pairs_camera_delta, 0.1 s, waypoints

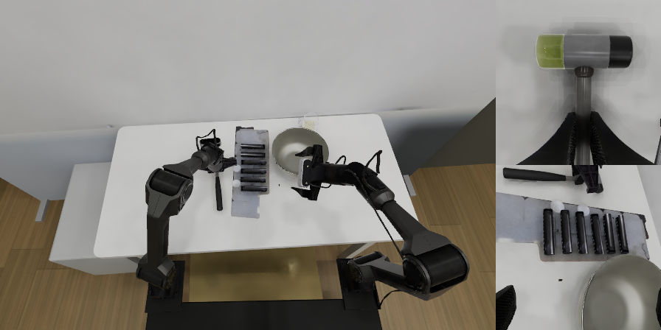R 156 21 889, -59 -3 81, 12 -99 6, 99. L -125 15 1128, -3 24 97, 99 -11 5, 11. Camera 1007, -1 -49 -87

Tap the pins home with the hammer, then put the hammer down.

R: position x=+1 y=+0 z=+0 rotation rx=+0.2 ry=+0.5 rz=+0.2 grip=+1 | L: position x=+3 y=-23 z=-28 rotation rx=+0.6 ry=+0.5 rz=+0.1 grip=-11
